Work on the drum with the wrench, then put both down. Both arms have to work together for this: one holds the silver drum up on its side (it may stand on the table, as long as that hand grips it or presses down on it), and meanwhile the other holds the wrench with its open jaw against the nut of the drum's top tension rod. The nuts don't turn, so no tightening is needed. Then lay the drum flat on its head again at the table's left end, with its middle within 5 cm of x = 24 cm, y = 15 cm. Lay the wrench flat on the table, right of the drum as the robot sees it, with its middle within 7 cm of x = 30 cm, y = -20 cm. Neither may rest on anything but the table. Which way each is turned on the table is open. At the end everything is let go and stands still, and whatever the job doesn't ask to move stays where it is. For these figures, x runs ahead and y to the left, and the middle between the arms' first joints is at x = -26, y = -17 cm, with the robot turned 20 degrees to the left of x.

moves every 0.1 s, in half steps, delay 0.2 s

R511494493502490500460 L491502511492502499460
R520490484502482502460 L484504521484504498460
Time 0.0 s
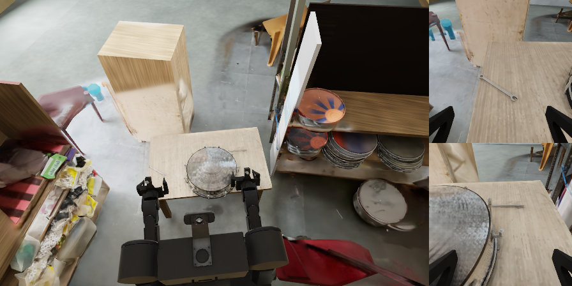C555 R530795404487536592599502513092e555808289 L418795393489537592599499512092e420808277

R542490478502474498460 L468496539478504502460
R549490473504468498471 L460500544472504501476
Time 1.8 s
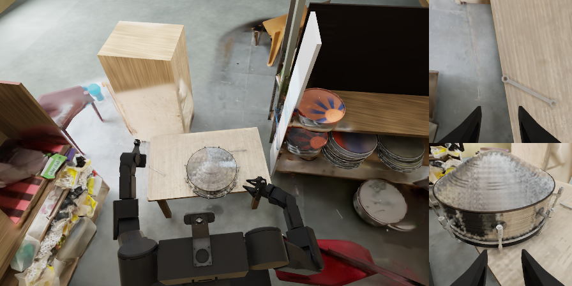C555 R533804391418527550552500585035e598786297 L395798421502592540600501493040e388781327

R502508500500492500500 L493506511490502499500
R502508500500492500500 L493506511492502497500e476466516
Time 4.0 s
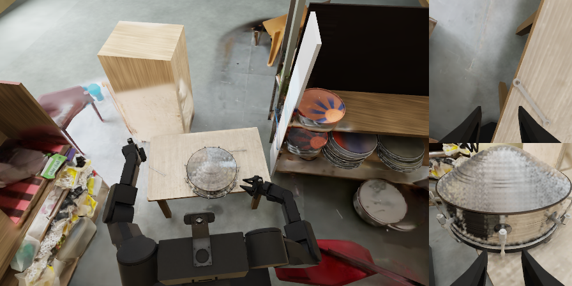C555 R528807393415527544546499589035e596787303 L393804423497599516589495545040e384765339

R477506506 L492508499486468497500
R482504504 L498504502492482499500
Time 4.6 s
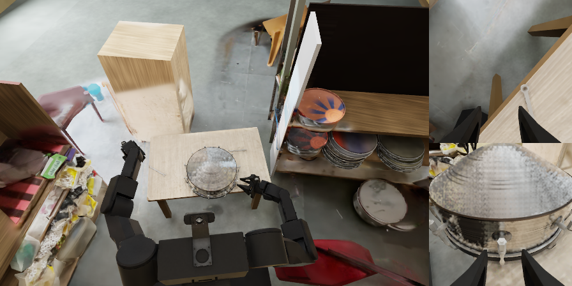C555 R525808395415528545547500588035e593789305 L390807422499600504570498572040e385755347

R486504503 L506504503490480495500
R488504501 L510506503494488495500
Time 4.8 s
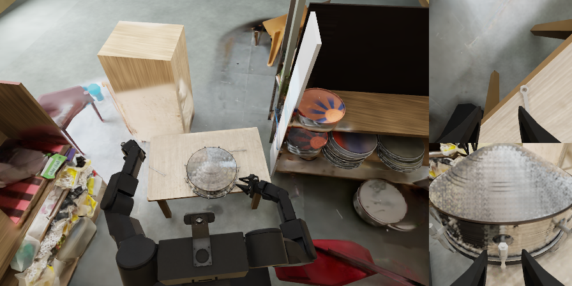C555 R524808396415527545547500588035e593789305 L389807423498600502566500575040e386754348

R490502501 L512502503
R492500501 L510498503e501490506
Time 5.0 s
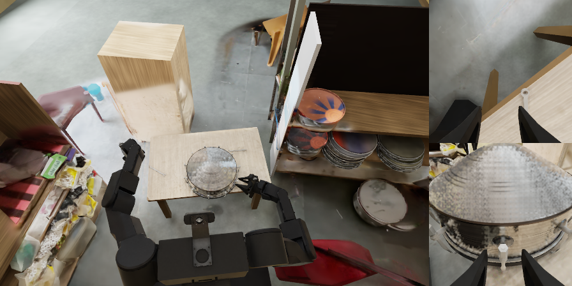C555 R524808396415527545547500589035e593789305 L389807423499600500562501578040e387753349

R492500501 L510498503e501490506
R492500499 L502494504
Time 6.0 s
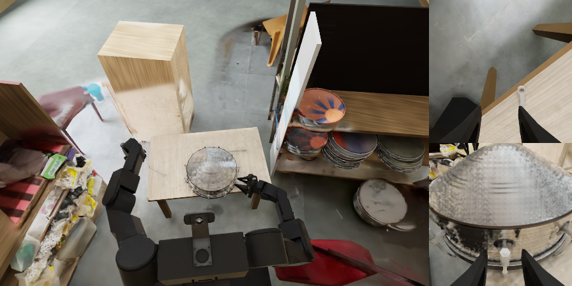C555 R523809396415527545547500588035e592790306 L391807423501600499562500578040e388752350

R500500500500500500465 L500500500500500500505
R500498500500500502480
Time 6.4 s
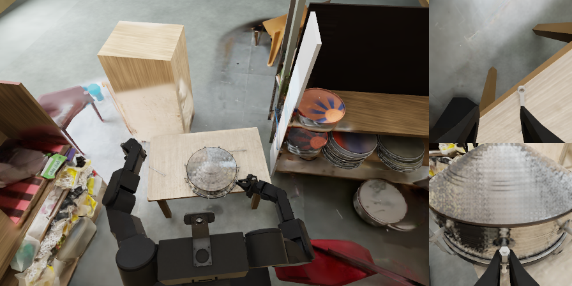C555 R523809396415528545547500588009e592790306 L391807423501600499562500578044e388752351

R484458500491502489492 L488496499
R466444499489504487492 L490498497
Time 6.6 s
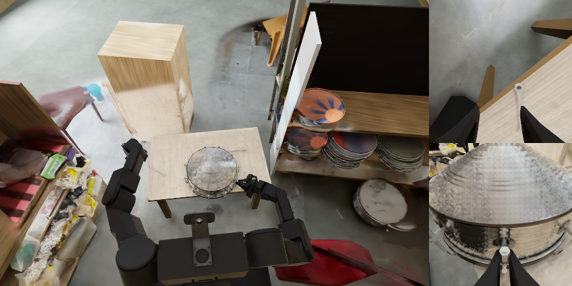C555 R522808396416530545548502588009e592790306 L392808423501600499563500578044e388751351

R454438500487506489492
R450434497487506489492 L504502498e493476507
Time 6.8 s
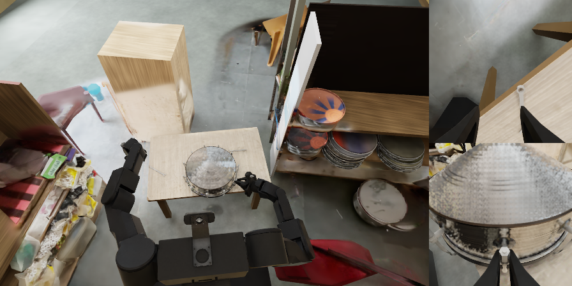C555 R520804396419536545550505586009e591790307 L391807423500600499562500578044e387750351

R440436498486508495492 Le493470507
R434438498484510498492 L488492503499502510500
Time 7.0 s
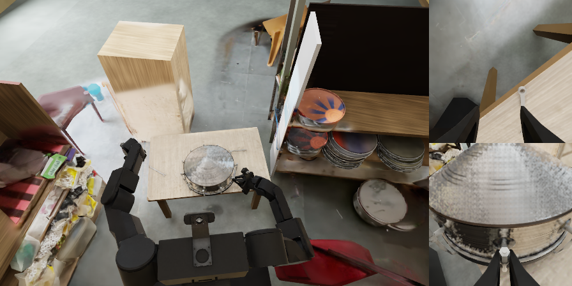C555 R516799396423544546554508584009e590790309 L393809423505600499561498579044e387749351

R434442498486510503492 L502496502
R432442499485510505492 L504504500
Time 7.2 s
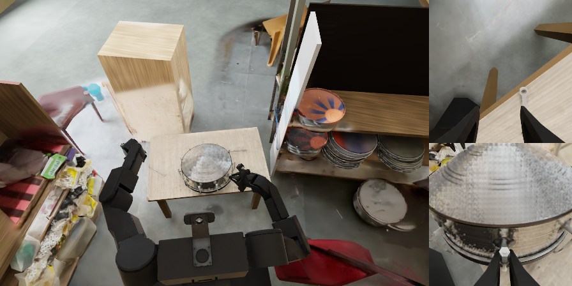C555 R511794397426549547559514579009e586792312 L390807423500600499562501578044e386747351

R430442501483512504492 L504504498
R435446504489508505492 L504504498e495474506
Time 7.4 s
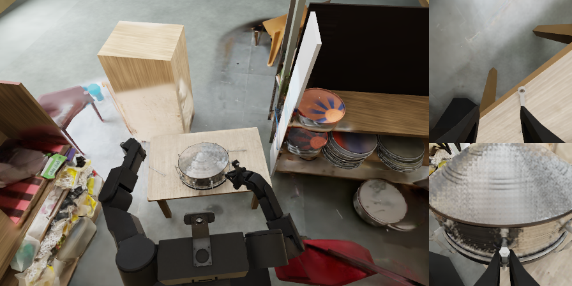C555 R506790398429553547564520574009e580795315 L390807423500600499562501578044e386747352

R435448506489510509492 Le495472508
R437446510485516509491 L484492500501502508500
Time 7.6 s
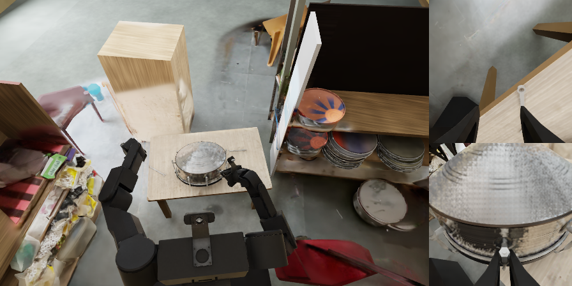C555 R500787398431556546567525570009e574797319 L393808423504600499562499579044e386745352

R441448510489512509491 L494498497
R441452512489510509491e454488558 L500504498
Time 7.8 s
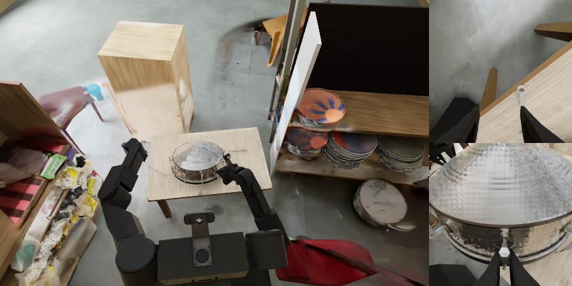C555 R494782400434559547572533561009e565798324 L390807423499600499562502578044e386744352

R440448520485518511491e451480570 L506504501
R452454516491510505491 L504504500e497480506
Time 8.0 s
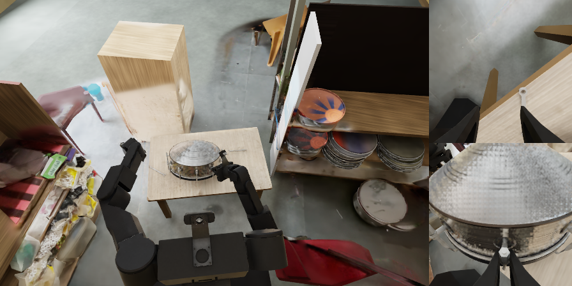C555 R490780401434559547574538556009e561798329 L390807423500600499562501578044e386744352

R448456517491512511491 Le497476506
R449452525485520513491 L486492501499502506500
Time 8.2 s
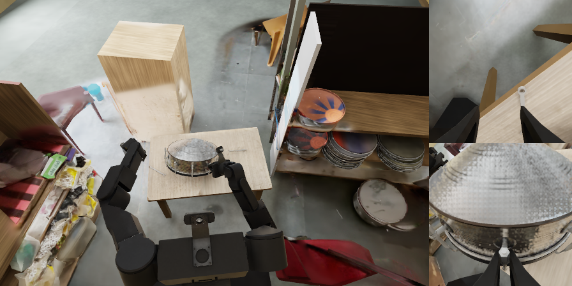C555 R485776403437561547577543547009e555796335 L392808423502600499562500578044e386742353

R443448533482522518491e441466569 L496494502
R449450533482522518491e459458568
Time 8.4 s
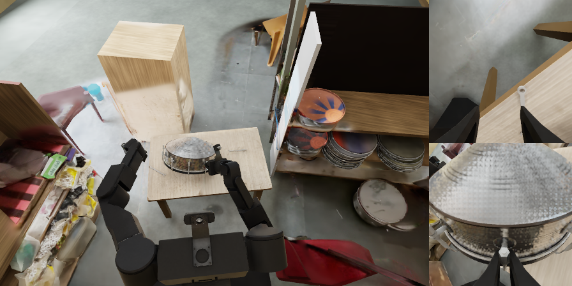C555 R482774405438562548579548539009e550795338 L391807423500600499562501578044e386741353

R469458533485520515491 L524512496
R478462536486522521491 L545518494
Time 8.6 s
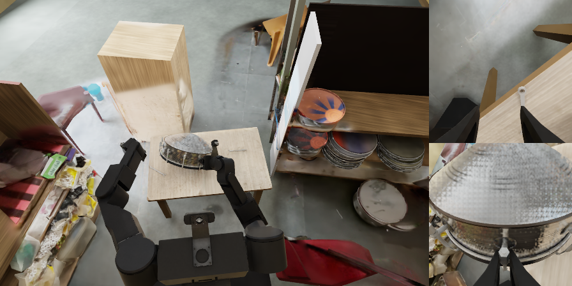C555 R477771408438562548578556528010e545792344 L391807423501600499562500578044e385741353

R495470532486518523491e487480527 L573526493
R513474531488516523491e512478525 L593534493498506496500
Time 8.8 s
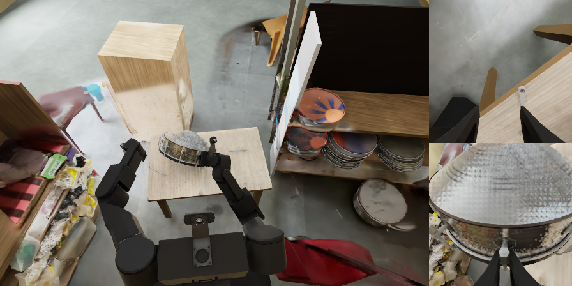C555 R474768410438562549576562519010e541790348 L391807423499600500560501580044e386741353

R525478529493512513491 L593538489498506496500e533524513
R535482534488516519491 L581530492
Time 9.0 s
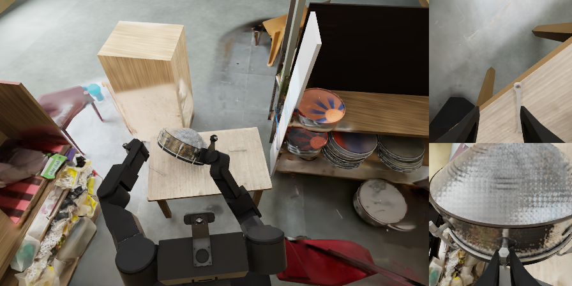C555 R473766413435559548571570511010e540789349 L398810422498600500561502579044e388743354

R548482543483520527491 L567522494
R550482545481522528491e519490510 L549534491
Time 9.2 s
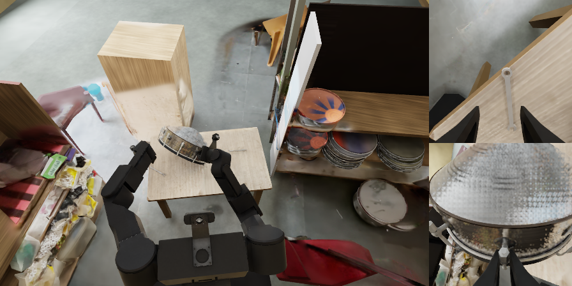C555 R476766414434558548567574505010e541788350 L406812422500600501560500580044e390745355

R548486543481520528491e523488512 L533542491496504496500
R554492541484518523491 L513536493
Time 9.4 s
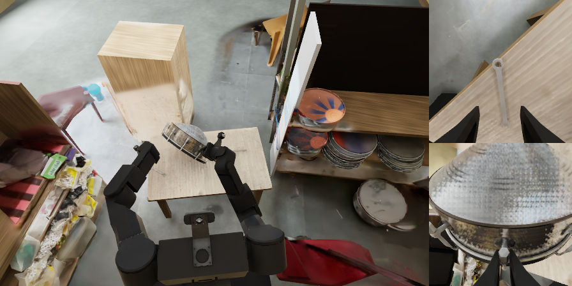C555 R479765418431553549557582493010e542788350 L410814422499600500561500579044e392747356

R558500540482522524491 L506528497
R540500528491514515491 L509522495
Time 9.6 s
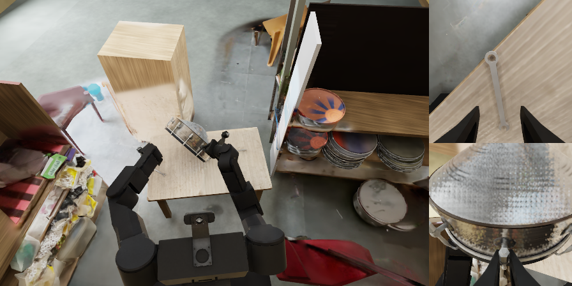C555 R483765421429551548551585485009e542788350 L411817422499600500562500578044e393748356

R532504521493512513491 L511522493
R532510521491514515491e513504495 L513520495
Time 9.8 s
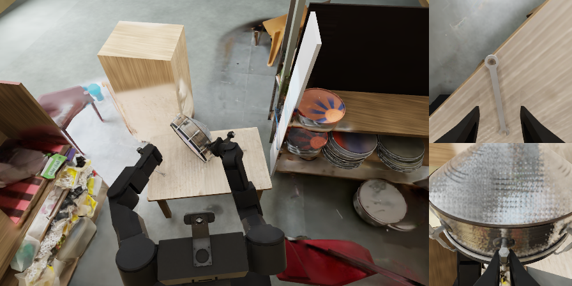C555 R487765424428549549544587478009e542788350 L410818422499600500562500578044e394749356

R534512521489514515491e513504493 L511518495
R529508515493508507491 L511516495
